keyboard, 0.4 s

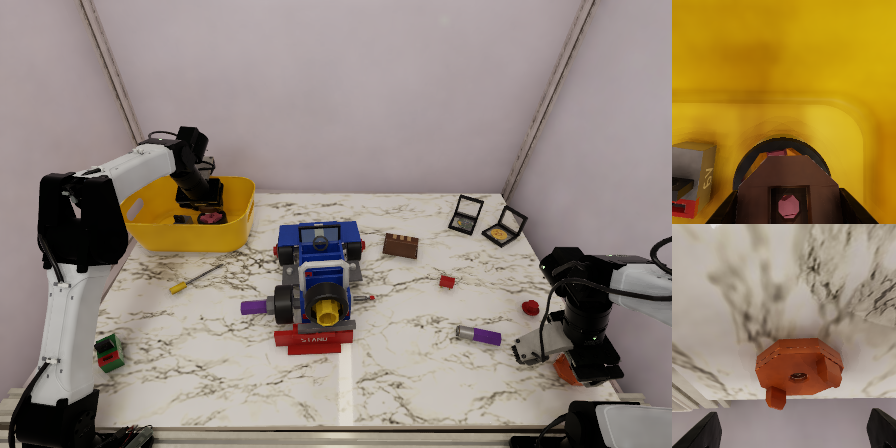R 460 594 309, 35 94 -3, 6 1 100, 84. L -340 552 722, 0 89 45, 100 -1 2, 58. Camera 647, 1 65 76, 100 -1 0

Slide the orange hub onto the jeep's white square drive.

R> d5 f15 s2 k1 q1 L> x40
